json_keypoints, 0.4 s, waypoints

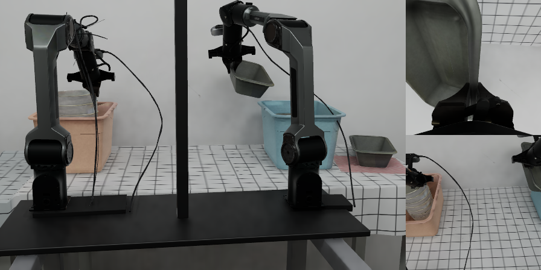R 447 -165 304, 66 -5 -75, -1 100 -8, 9. L 447 271 229, 66 -3 -75, 3 100 -2, 3. Camera -1043 -22 414, 98 -3 -22, -3 -100 0
{"right": {"points": [368.4, -159.1, 394.5, 447.3, -179.8, 305.3, 447.0, -150.8, 303.0]}, "left": {"points": [368.0, 275.4, 319.1, 447.0, 283.0, 228.4, 446.3, 259.6, 228.8]}}

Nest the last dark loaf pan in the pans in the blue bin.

{"right": {"points": [356.0, -208.3, 406.8, 437.1, -234.5, 321.7, 436.1, -215.0, 317.1]}, "left": {"points": [362.4, 276.0, 336.8, 440.8, 291.9, 245.2, 439.7, 252.0, 245.9]}}
